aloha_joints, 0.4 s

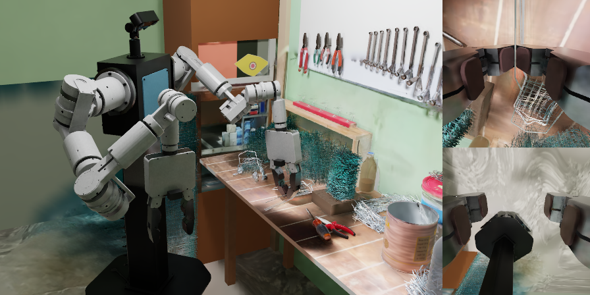R joints 156 -52 50 100 -104 126 89, 343 -434 91, -3 0 -100, -67 -74 2, 101. L joints -144 -101 148 -71 -33 101 59, 617 99 25, 18 -5 -98, -83 53 -18, 13. Camera 943 -1617 869, -32 88 -34, 94 34 0
[-2.513, -1.770, 2.586, -1.238, -0.584, 1.763, 1.026, 0.13, 2.730, -0.905, 0.864, 1.738, -1.821, 2.204, 1.555, 1.00]

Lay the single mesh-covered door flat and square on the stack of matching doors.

[-2.509, -1.764, 2.561, -1.237, -0.607, 1.756, 1.050, 0.13, 2.728, -0.900, 0.867, 1.740, -1.819, 2.204, 1.552, 1.00]
